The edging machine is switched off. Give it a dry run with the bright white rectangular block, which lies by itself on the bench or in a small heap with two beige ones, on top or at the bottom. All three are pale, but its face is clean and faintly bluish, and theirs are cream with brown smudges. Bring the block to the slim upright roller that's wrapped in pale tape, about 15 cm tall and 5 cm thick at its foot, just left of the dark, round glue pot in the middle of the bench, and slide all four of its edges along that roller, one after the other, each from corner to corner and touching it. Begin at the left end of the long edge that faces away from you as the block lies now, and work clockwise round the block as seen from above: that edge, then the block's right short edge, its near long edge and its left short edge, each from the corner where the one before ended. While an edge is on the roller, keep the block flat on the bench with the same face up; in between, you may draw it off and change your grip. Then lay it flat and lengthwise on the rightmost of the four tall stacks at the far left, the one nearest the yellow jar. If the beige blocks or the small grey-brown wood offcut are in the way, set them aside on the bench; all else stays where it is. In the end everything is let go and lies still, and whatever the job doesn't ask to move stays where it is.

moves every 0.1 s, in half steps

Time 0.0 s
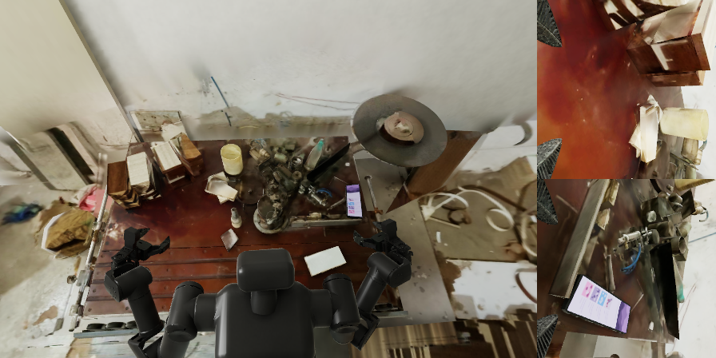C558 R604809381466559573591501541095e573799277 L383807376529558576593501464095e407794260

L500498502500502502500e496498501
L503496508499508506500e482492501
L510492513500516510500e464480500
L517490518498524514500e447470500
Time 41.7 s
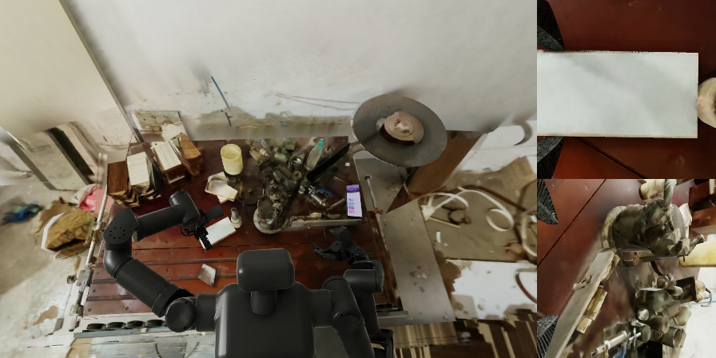C558 R555809369451562562579501561095e584787251 L424838375503600500553498415088e381725329

L474494557
L474496557
L487496510504484499490
L499496466504468499490
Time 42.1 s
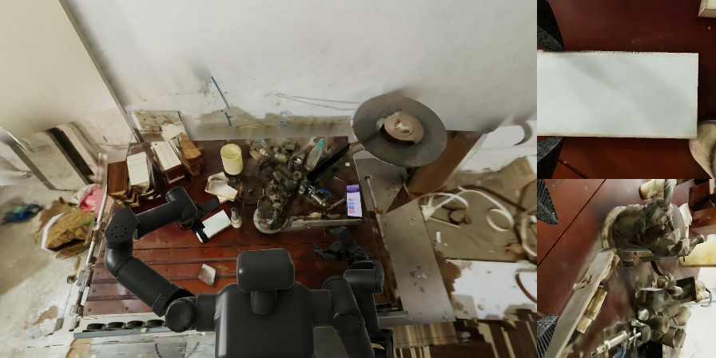C558 R555809369451562562579501561095e584787251 L420837380503600503560500420088e382725329

L511500444500464498490
L516502447498464500490
L523502454500464500490
L525502456500464500490
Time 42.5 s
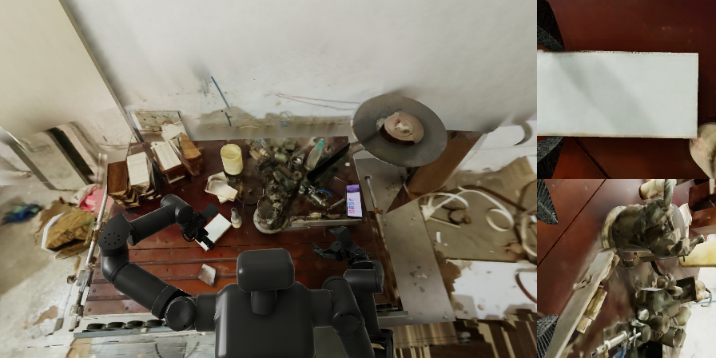C558 R555809369451562562579501561095e584787251 L424837370503600504579500439088e378728324

L525502456498464500490
L527504455498466500490
L531504455498466500490
L533504454498464500490
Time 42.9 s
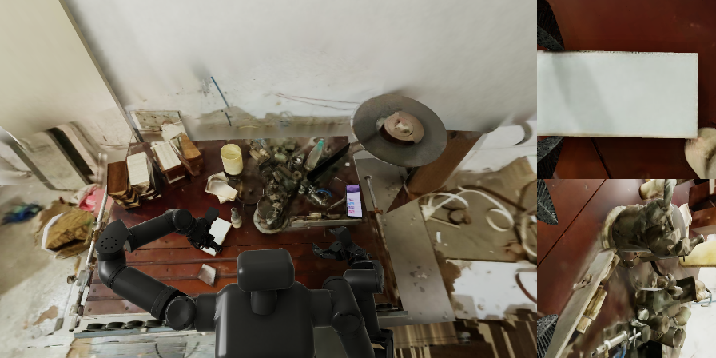C558 R555809369451562562579501561095e584787251 L431837363502600504593500463088e376730321

L536504460498464500490
L540504459498464500490
L543504463498466500490
L545504465498466498490
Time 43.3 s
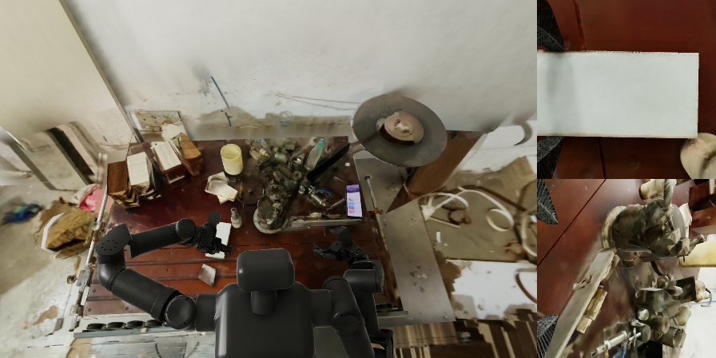C558 R555809369451562562579501561095e584787251 L439837357500600505599500490088e375733320

L548504468498466498490
L550504470498466500490e511508517
L553502476500466500490e518510525
L551500478498466500490
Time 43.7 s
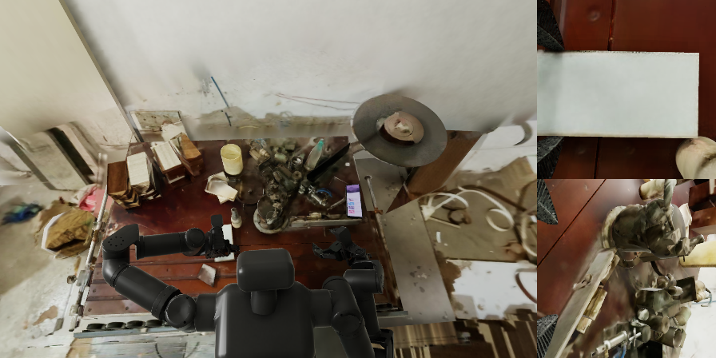C558 R555809369451562562579501561095e584787251 L449837353499600505598500518088e378736323

L551502480498466498490
L555502487500466498490
L555502489498466500490
L557500491498468500490
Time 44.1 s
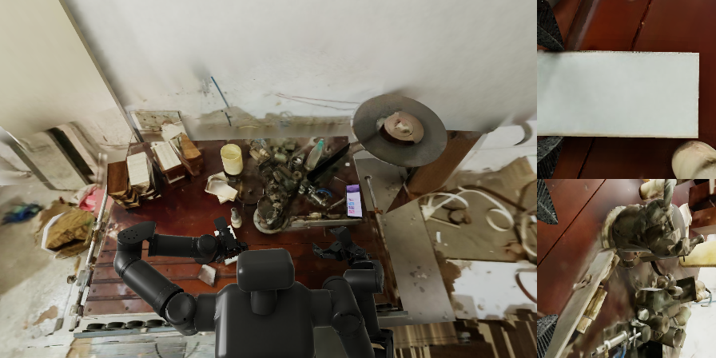C558 R555809369451562562579501561095e584787251 L460837352498600504590500544088e385741331

L556500497500468498490e552518550
L555500500498466498490e558518548
L550500508500466500490
L552500512500466500490
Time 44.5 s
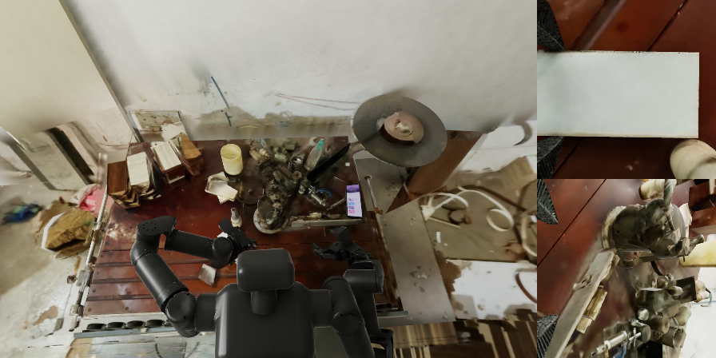C558 R555809369451562562579501561095e584787251 L470837354497600504575500566088e396746340

L551502512498466500490
L547500517500468498490
L530500509500480498490
L523502506500486500490
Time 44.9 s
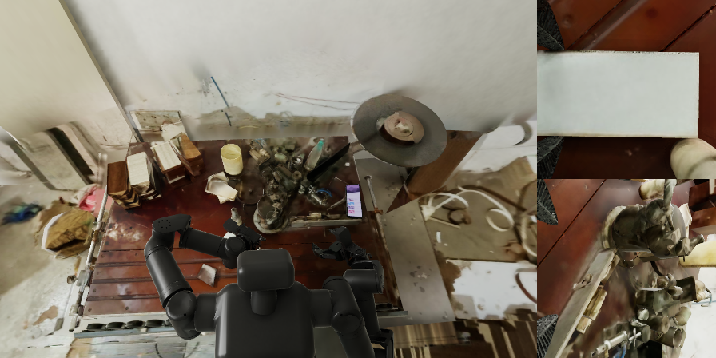C558 R555809369451562562579501561095e584787251 L478837357497600503561499579088e406751344

L522504509498484500490
L524502510498486500490
L518502509500488500490
L515500506500490500490
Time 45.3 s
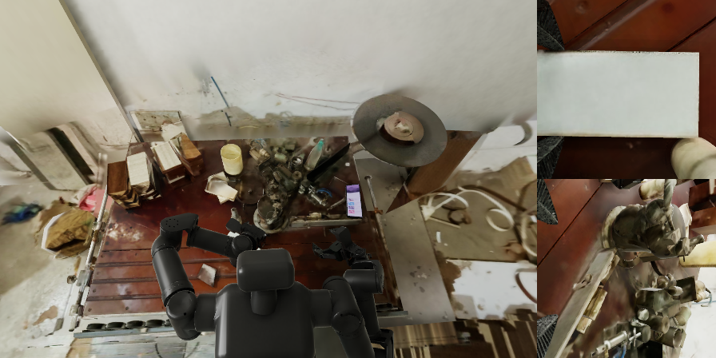C558 R555809369451562562579501561095e584787251 L482838359497600502553500585088e412754346

L513502504500492500490
L509500503
L505502503
L503500508
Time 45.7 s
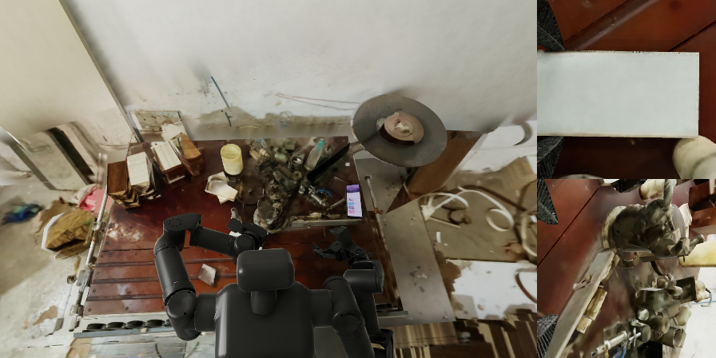C558 R555809369451562562579501561095e584787251 L484838360497600503550499586088e414755347

L505500507
L505500507
L503500506
L503500506
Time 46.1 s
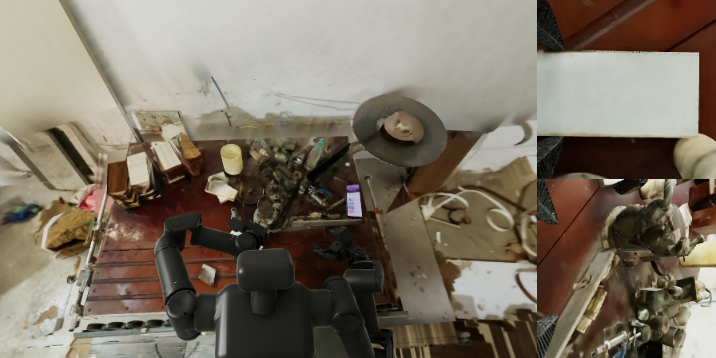C558 R555809369451562562579501561095e584787251 L484838360496600501550501587088e414754347

L503500506
L503500506
L503500506
L503500506
L503500506
L503500506
L495496509
L490494512
L473494522
L459494533
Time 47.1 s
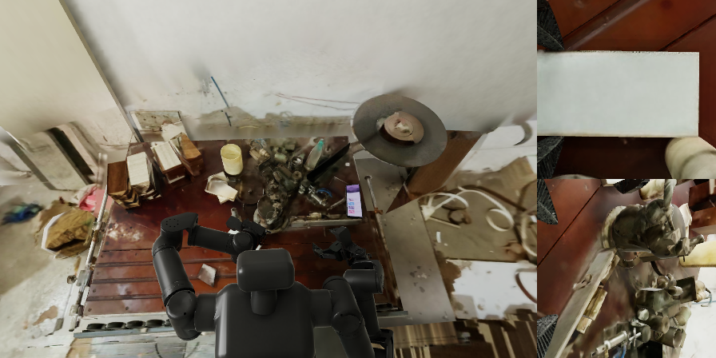C558 R555809369451562562579501561095e584787251 L481838362496600501551501586088e411754346

L453494538
L455494537
L453496538
L453496538
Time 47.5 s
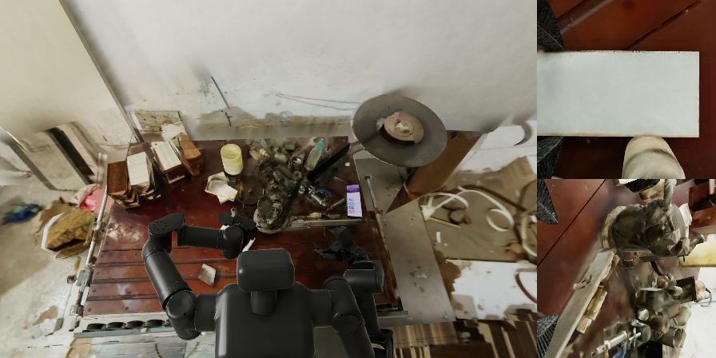C558 R555809369451562562579501561095e584787251 L472838367497600501551501586088e402751342

L451494538
L451494536
L470494525504498499514
L490494514502498500507
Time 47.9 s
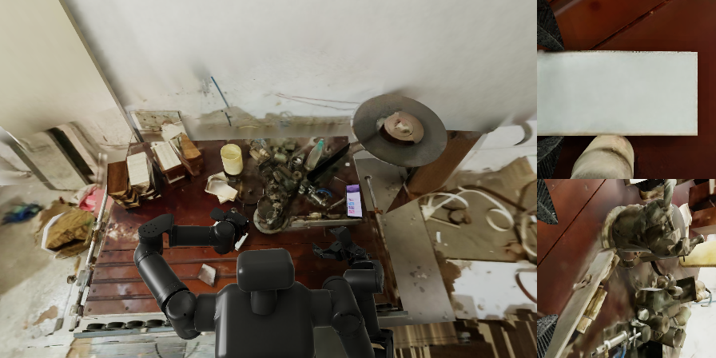C558 R555809369451562562579501561095e584787251 L464837372497600502550500587090e397749339

L499496506502500500506
hold
hold
hold
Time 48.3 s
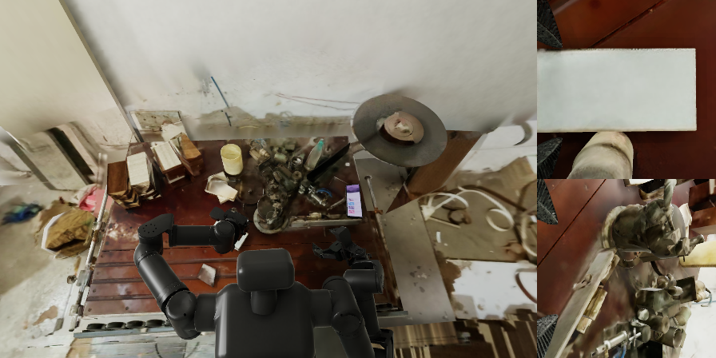C558 R555809369451562562579501561095e584787251 L464837372497600502550500587094e396749339

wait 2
L497478496
L497456494
L491458495500518500500
L485470496500534500500
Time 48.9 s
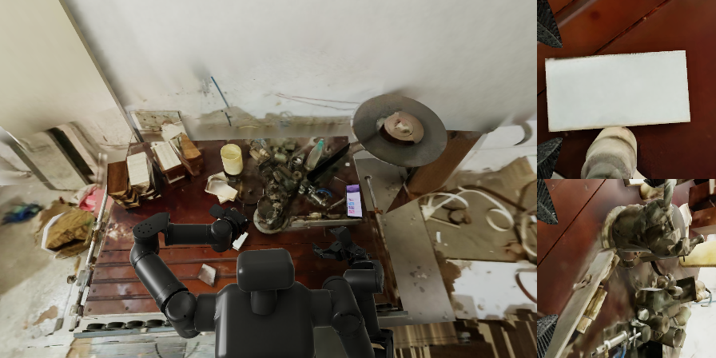C558 R555809369451562562579501561095e584787251 L463830371497600502558500581094e394745338

L477480497500536502500
L480484499502536502500
L482488501502538502500
L482492503500538502500
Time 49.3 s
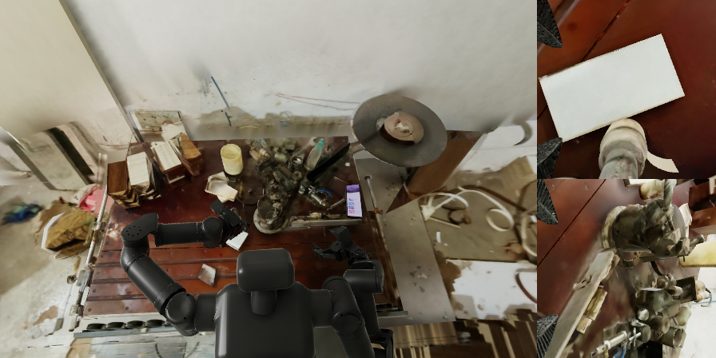C558 R555809369451562562579501561095e584787251 L460827370497600504579500562094e388740334

L481492505500536502500
L481492507502536502500
L483492507502536500500
L483494507500536500500
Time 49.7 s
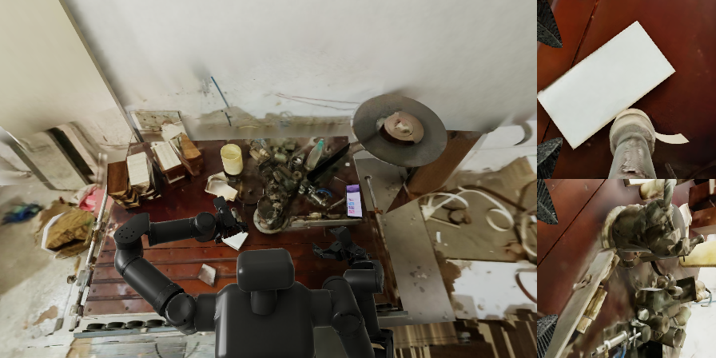C558 R555809369451562562579501561095e584787251 L457826371499600505593499537094e385736332

L481494509502536502500
L481494509502536502500
L483496509502538502500e498472502
L483496511502538502500e503472504
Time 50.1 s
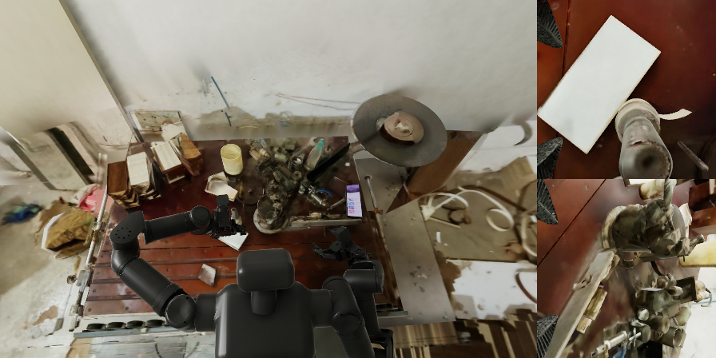C558 R555809369451562562579501561095e584787251 L454825372500600506600499509094e384732331

L483494511502536502500
L485496510500536502500
L485498508500538502500
L487498510502538500500
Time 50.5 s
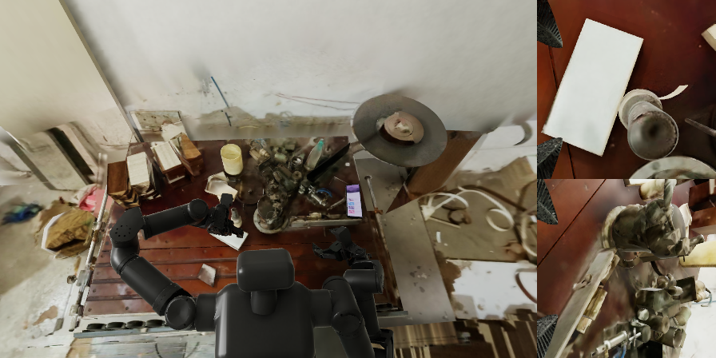C558 R555809369451562562579501561095e584787251 L452825373502600507598499481094e384729332

L487498508502536500500
L487496510502536500500
L490496512502538500500
L490496512502538500500
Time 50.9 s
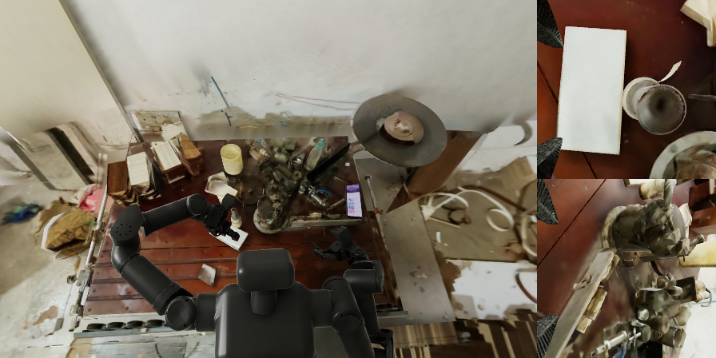C558 R555809369451562562579501561095e584787251 L449825375504600507589499454094e386727334

L490496512502538500500e512482512
L492496511502536500500e512484512
L490498512502538502500
L491500509500538500500
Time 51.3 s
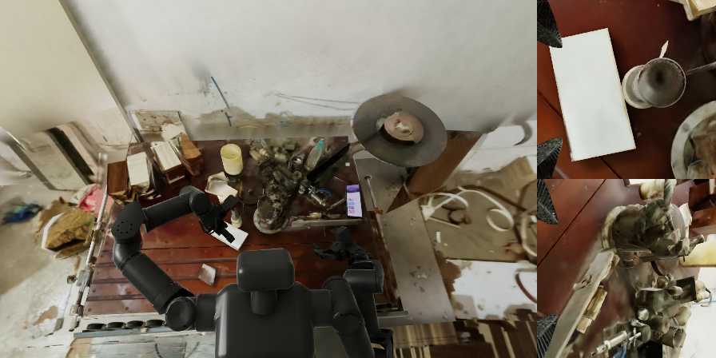C558 R555809369451562562579501561095e584787251 L447824377506600506572500431094e387725335

L493500509500538500500
L493500507500538500500
L498502502500538498500
L496504503500538498500
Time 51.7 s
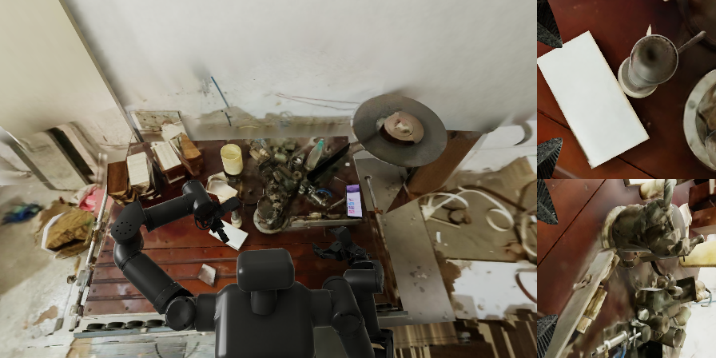C558 R555809369451562562579501561095e584787251 L445825379509600505550500413094e387725335

L494504503500538498500e495474493
L492504503500538500500e495468493
L485504506500538502500
L490506504500538500500
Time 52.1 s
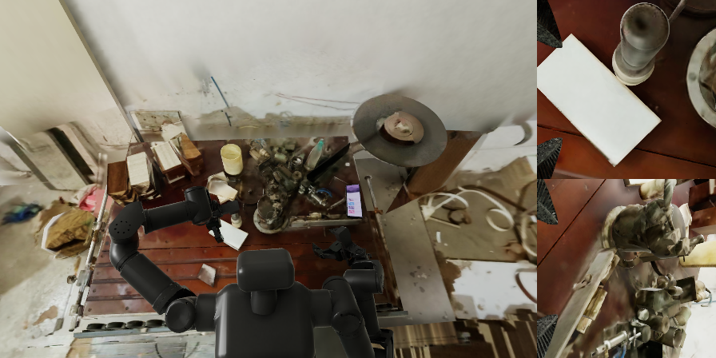C558 R555809369451562562579501561095e584787251 L444826381511599502523500403094e386721334

L488506504500538500500
L487506506500538500500
L487508508500536500500
L487510508500536500500
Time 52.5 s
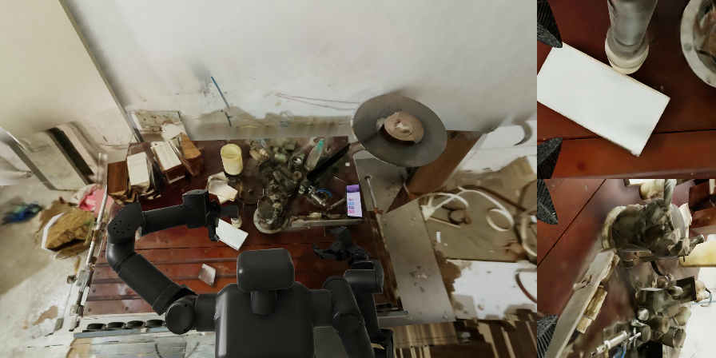C558 R555809369451562562579501561095e584787251 L443827382512599499494500400094e385719332

L485510510500536500500
L485510510498536500500
L486512514498536500500
L488512516500534500500
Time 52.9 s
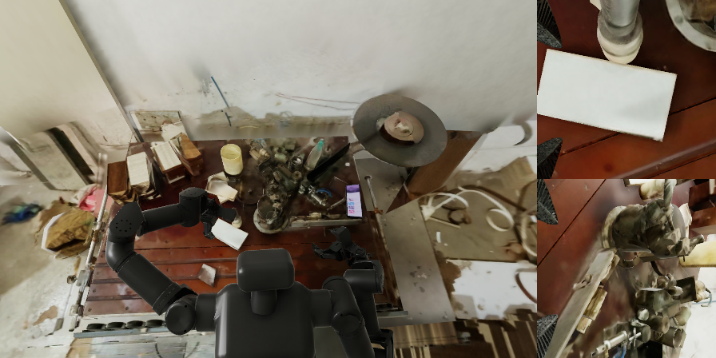C558 R555809369451562562579501561095e584787251 L442828385512599496466500406094e385718332

L491510509500520500500
L495510505500512500500
L497512507500512500500
L497512507498512500500
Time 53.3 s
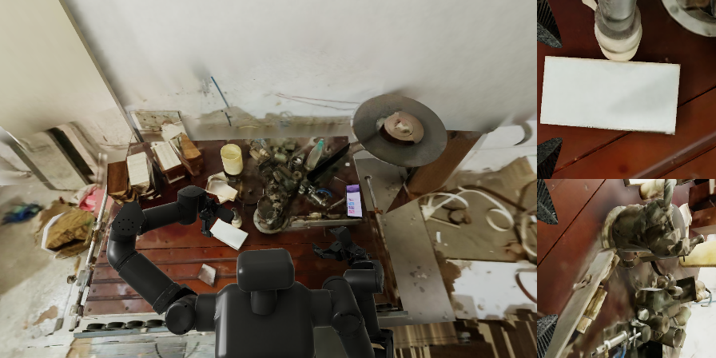C558 R555809369451562562579501561095e584787251 L441830386511599495456500410094e386719333

L497512507498514500500
L497512507500514500500
L497512505500510500500
L498508500
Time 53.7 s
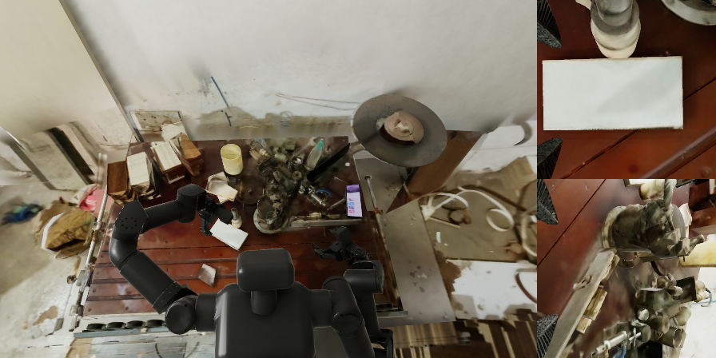C558 R555809369451562562579501561095e584787251 L441831388511599494449501414094e387720334

L500504500
hold
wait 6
L499508496500496500500
L499518494500494500500
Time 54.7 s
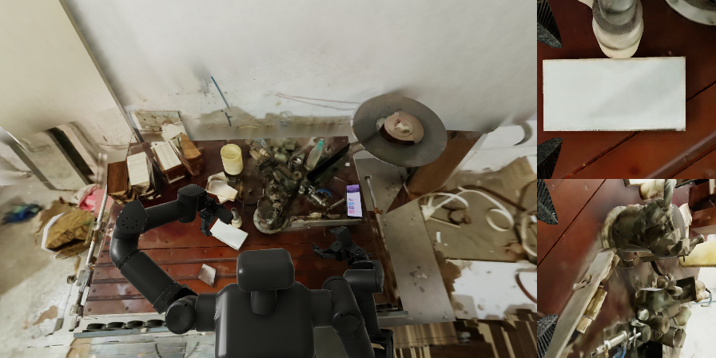C558 R555809369451562562579501561095e584787251 L440833388511599494450500413094e387720335

L501522492
L501524492
L501524496
L500524498
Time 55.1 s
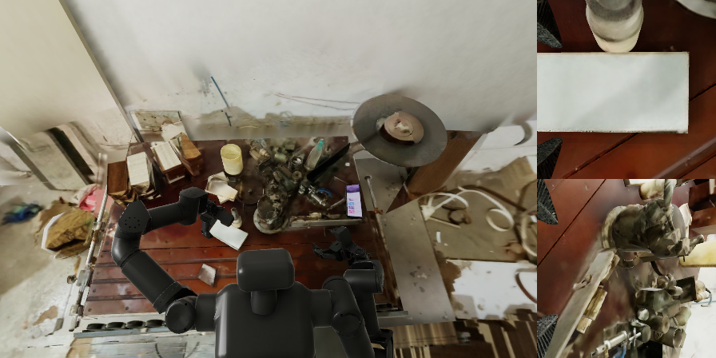C558 R555809369451562562579501561095e584787251 L441837387511599494451500413094e388722335

L500514502
L503504504
L503500504500500500481
L502500502500500500481
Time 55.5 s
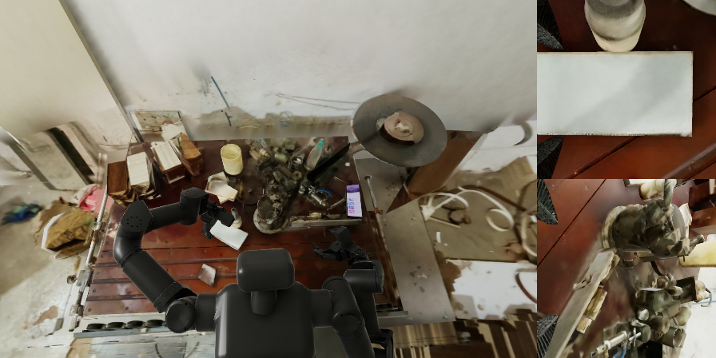C558 R555809369451562562579501561095e584787251 L441838387511599494451500413088e388723336

L502500500500500500485
L502498502500500500493
L502498500500500500493
L502500500500500500493
L503498504500500500480
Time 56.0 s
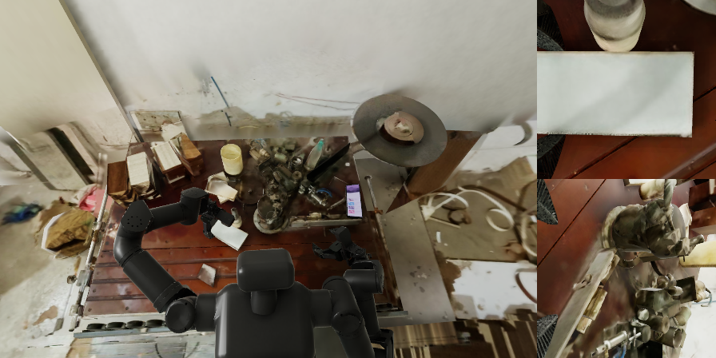C558 R555809369451562562579501561095e584787251 L441838387510599493451499413084e389723336

L505498507
L499498508
L494496511
L477496520
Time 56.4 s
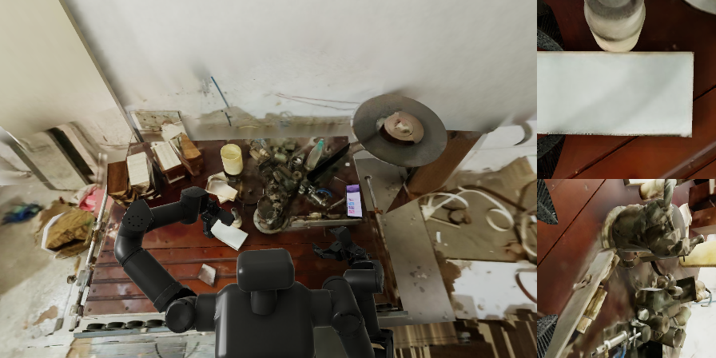C558 R555809369451562562579501561095e584787251 L440838387510599492450498413084e389723337

L462498528
L454498531
L456498531
L456496531
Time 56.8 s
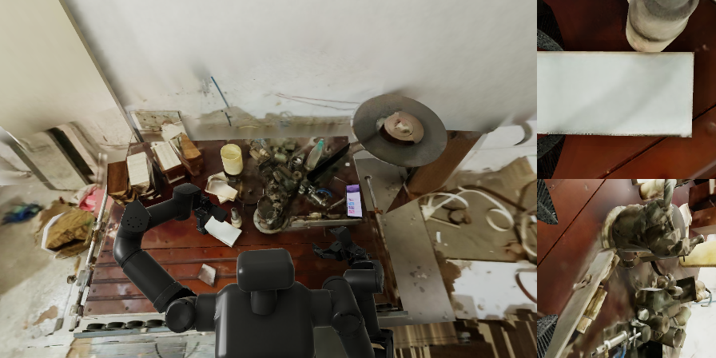C558 R555809369451562562579501561095e584787251 L432838392510599492450498414084e388724336

L456496531
L456498529
L456498529
L465496493502482500490
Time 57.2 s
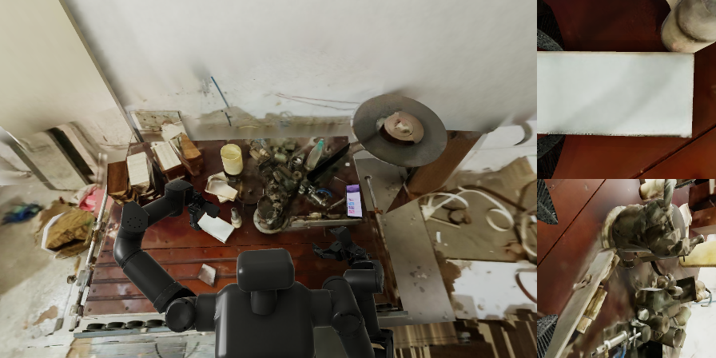C558 R555809369451562562579501561095e584787251 L424838396510599493452499412084e387725335

L475496457502466500490
L489494445502462498490
L498496448500464498490
L503496453500464498490
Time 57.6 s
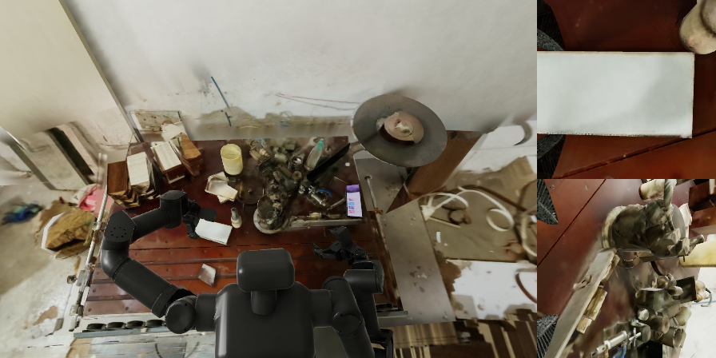C558 R555809369451562562579501561095e584787251 L420839386512599496478499402084e379724326

L507494454502464498490
L511494454502464500490
L515496453500464500490
L519496456500464498490
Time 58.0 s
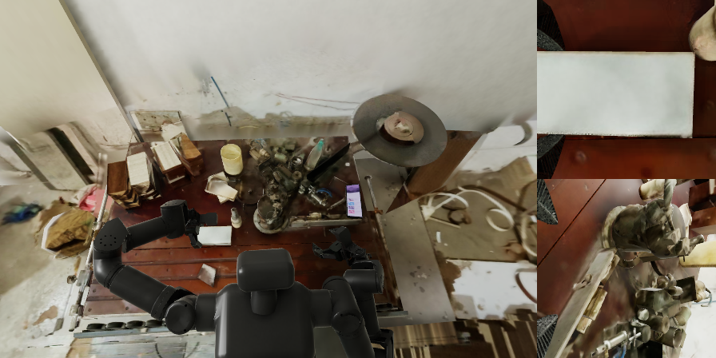C558 R555809369451562562579501561095e584787251 L421839377512599500507499400084e375724320

L522496460502464498490
L525496464502464498490
L525496466500468498490
L519496479502480500490
